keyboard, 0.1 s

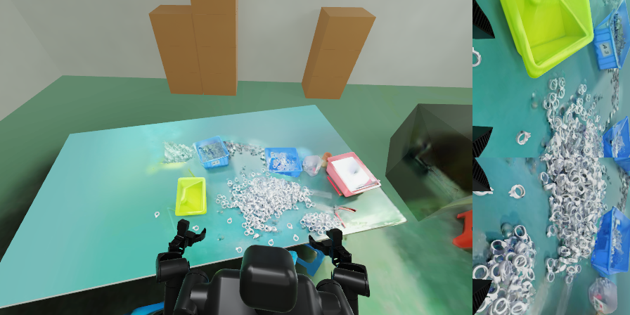R 440 1089 397, -17 61 78, 98 0 21, 94. L -218 1085 441, 30 58 76, 93 -2 -36, 94. Camera 1196, 0 75 66, 100 0 0

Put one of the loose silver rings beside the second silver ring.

L> a12 f1 w4 k1 q3 x9
